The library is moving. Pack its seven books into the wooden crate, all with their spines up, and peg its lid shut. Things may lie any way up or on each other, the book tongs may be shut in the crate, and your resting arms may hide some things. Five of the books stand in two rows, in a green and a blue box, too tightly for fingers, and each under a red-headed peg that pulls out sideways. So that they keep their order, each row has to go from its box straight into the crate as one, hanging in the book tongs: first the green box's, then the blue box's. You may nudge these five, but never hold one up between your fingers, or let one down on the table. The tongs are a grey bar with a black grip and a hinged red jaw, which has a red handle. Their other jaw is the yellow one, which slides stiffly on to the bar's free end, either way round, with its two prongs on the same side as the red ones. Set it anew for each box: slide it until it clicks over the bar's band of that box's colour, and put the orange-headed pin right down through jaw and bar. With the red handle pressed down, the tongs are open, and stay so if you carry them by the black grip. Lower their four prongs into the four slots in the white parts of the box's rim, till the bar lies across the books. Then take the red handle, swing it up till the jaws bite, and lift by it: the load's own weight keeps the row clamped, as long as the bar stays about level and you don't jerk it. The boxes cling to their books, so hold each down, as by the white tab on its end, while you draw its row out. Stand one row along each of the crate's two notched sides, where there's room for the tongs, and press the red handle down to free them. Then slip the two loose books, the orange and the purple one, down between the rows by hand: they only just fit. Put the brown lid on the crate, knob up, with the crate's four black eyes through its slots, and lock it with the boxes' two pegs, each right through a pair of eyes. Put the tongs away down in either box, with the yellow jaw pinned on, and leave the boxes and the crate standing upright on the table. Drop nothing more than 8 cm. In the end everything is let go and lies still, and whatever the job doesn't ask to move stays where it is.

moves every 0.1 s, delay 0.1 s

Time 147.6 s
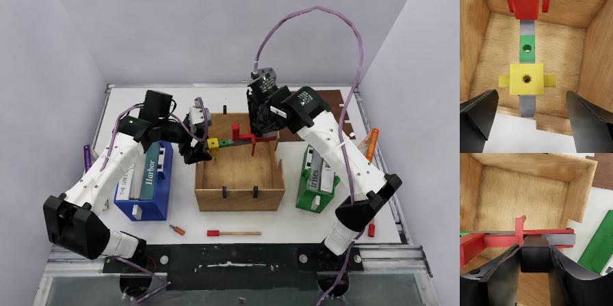C559 R521663372488576564598501518026 L488674361586549515520496402076

L507507507502498502500
L508508507502498503500
L508508506502498503500
L505506506502498503500
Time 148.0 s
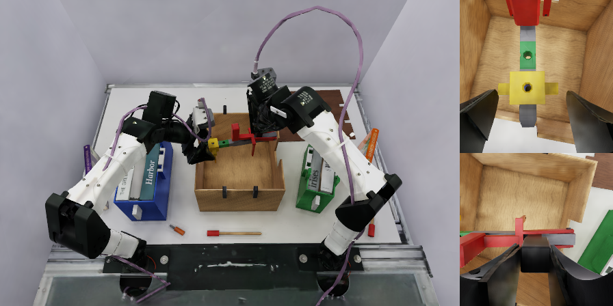C559 R521663372488576564598501518026 L490676362586549515519497402076

L502504506502498503500
L500503506501498502500
L500503505501498502500
L500503505501498502500
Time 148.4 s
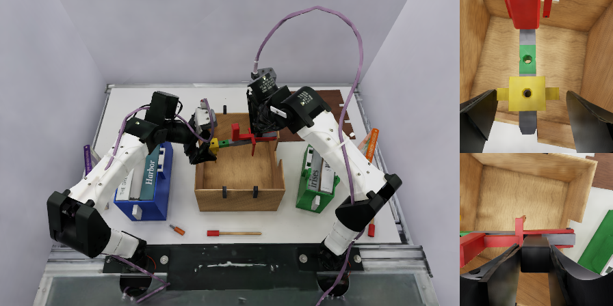C559 R521663372487576564598501518026 L490676362586549515519496402076

L500502504502498502500
L500502504502498502500
L500502502
hold
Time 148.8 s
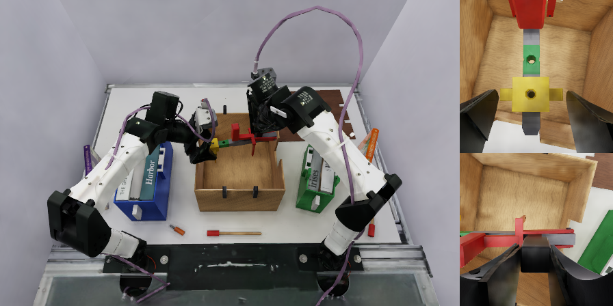C559 R521663372487576564598501518026 L490676363585550517521498402076

hold
hold
hold
hold
